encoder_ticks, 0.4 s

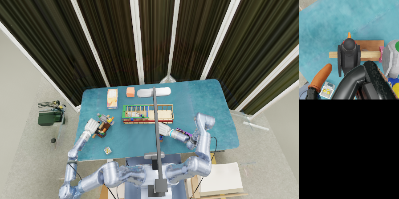R joints 74 -76 -21 -117 -57 68 -68, 339 -90 102, 0 0 -100, 34 94 0, 50, tips -41 87 122, -59 128 142, -43 77 79, -57 76 66, -73 78 57. L joints 17 -79 -83 -92 39 -24 120, 367 459 164, 11 12 -99, 86 -52 3, 66, tips 17 83 132, 33 143 143, 30 84 80, 44 81 69, 59 84 56. Camera -103 22 1354, 51 -1 -86, -6 -100 -2
2893,1183,1811,715,1397,2825,1274,50,-41,87,122,-59,128,142,-43,77,79,-57,76,66,-73,78,57,2236,1153,1108,1000,2494,1770,3409,66,17,83,132,33,143,143,30,84,80,44,81,69,59,84,56

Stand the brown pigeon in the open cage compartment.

2941,1223,1866,630,1555,2851,1231,0,-41,87,122,-59,128,142,-43,77,79,-57,76,66,-73,78,57,2236,1153,1108,1000,2494,1770,3409,71,17,83,131,34,142,143,30,84,80,44,81,69,59,84,56
